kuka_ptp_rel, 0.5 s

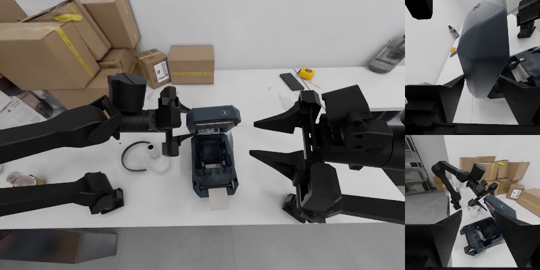R joints 23 28 52 -41 1 0, 58 -103 326, 27 92 -29, 96 -28 0, 60. L joints 18 57 38 -10 18 46, 192 35 206, 36 -81 -46, -85 -8 -53, 62. Camera -86 -12 532, 58 3 -81, 4 -100 -1

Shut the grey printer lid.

R: GRIP(60.0)
L: PTP_REL {A1 -3.79, A2 -1.60, A3 -2.06, A4 -0.53, A5 -0.23, A6 7.44}
L: GRIP(63.1)
